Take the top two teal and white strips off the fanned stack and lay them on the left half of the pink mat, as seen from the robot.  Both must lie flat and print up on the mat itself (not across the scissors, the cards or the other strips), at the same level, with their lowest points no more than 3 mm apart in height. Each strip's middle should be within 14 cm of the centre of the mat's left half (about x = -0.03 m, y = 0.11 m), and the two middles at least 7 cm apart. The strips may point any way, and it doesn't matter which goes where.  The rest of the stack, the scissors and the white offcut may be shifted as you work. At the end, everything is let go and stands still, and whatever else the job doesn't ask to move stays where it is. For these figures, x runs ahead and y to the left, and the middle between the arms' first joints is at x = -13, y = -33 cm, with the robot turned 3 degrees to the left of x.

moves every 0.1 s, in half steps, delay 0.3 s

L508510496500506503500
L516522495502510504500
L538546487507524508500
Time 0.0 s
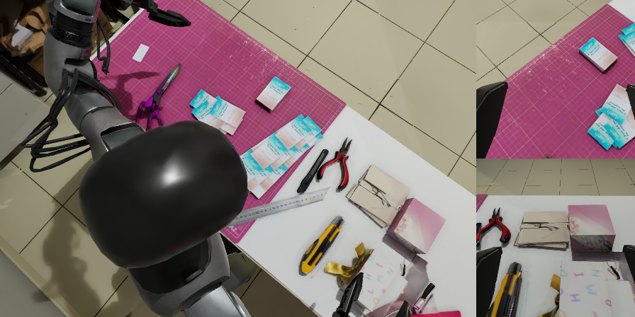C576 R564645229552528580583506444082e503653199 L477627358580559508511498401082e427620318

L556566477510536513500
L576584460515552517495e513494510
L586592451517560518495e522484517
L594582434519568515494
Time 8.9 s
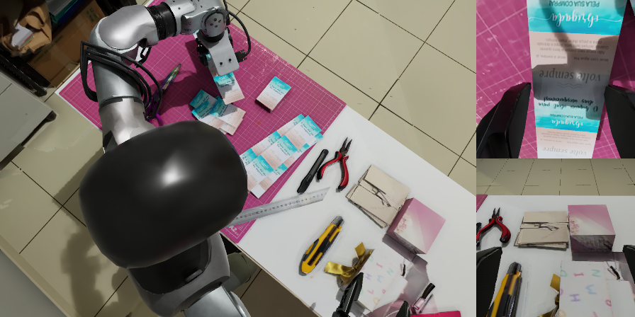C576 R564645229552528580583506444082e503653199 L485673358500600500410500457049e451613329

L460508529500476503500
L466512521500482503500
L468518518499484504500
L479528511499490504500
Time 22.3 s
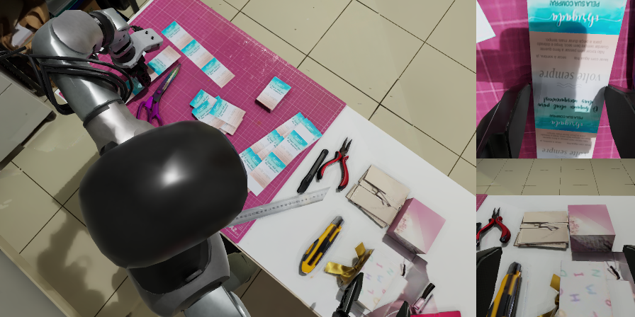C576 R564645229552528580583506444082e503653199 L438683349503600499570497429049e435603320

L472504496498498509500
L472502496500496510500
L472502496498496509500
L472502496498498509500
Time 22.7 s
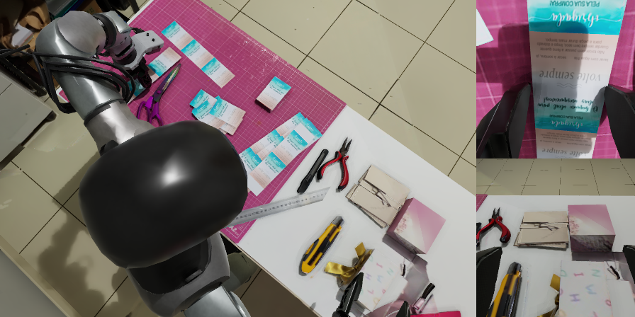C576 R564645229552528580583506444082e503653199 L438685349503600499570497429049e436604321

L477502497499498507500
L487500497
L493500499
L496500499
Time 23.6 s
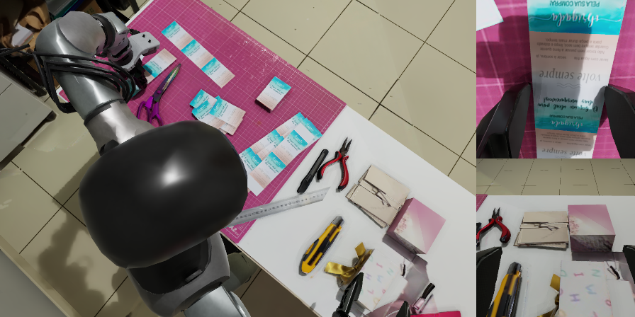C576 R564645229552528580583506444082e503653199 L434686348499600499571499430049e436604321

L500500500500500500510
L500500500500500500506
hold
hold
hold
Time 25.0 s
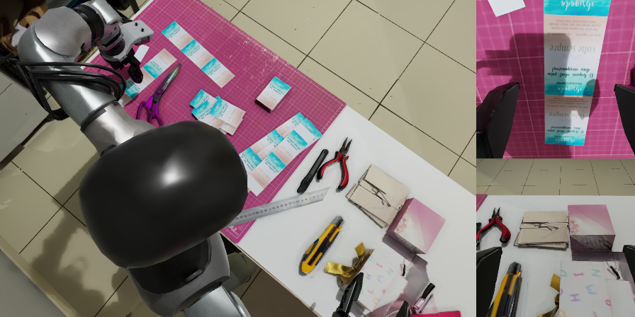C576 R564645229552528580583506444082e503653199 L433674349499600499572501430069e433599316

L503482500
L498494499
L500494500
hold
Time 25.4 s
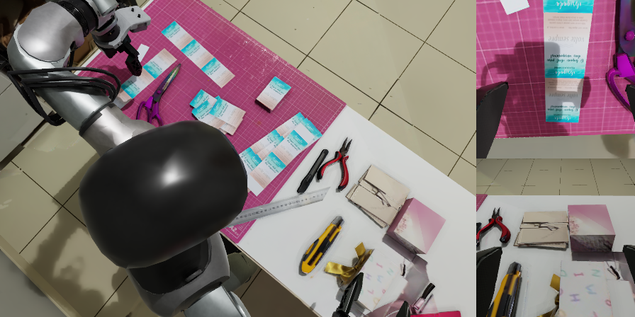C576 R564645229552528580583506444082e503653199 L434665349499600498571499430081e431597314

L494498495
hold
hold
hold
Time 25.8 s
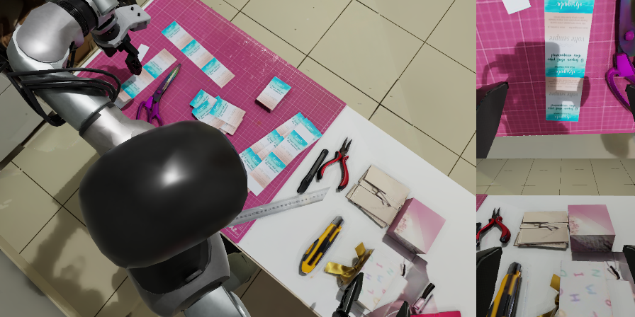C576 R564645229552528580583506444082e503653199 L435664349499600498571500430081e431597314

hold
hold
hold
hold
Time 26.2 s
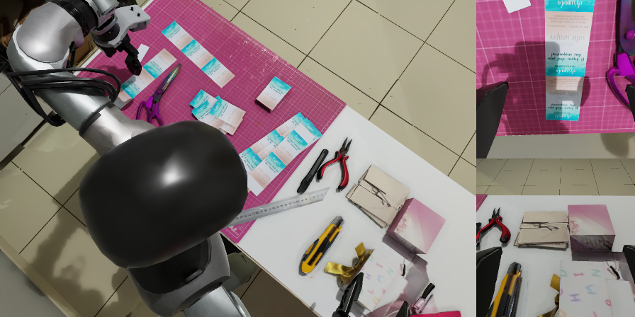C576 R564645229552528580583506444082e503653199 L434664349499600498571500430081e431597314

hold
hold
hold
hold
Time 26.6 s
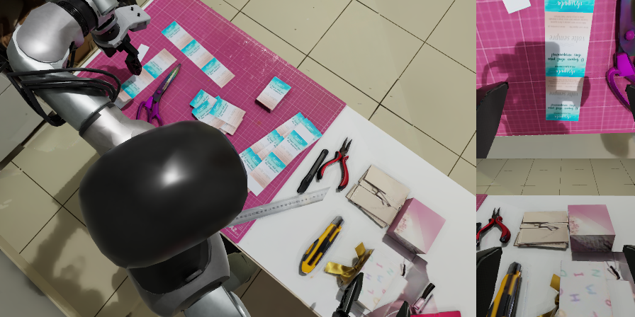C576 R564645229552528580583506444082e503653199 L434664349499600498571500430081e431597314

hold
hold
hold
hold
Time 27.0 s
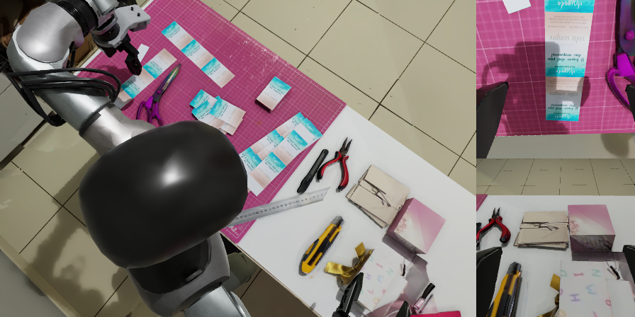C576 R564645229552528580583506444082e503653199 L434664349499600498571500430081e431597314

done
